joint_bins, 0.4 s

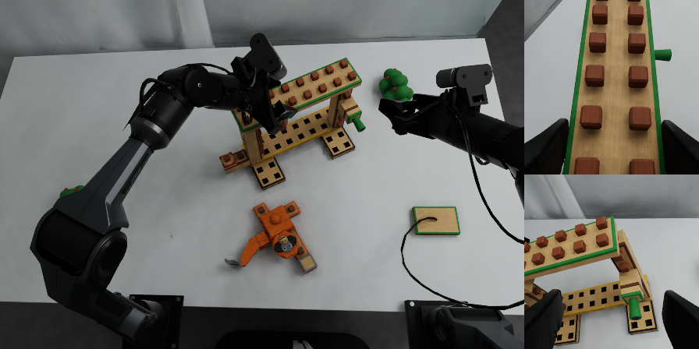R joints -1 71 -56 53 39 -42, 351 -193 304, 69 51 -51, 35 -85 -38, 71. L joints -25 103 -92 -31 50 53, 397 16 259, 32 -62 -72, -90 -44 -2, 63. Camera -2 -2 869, 37 8 -93, 2 -100 -8

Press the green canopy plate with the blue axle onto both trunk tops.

128 128 128 128 128 128 179 128 129 128 128 127 129 55
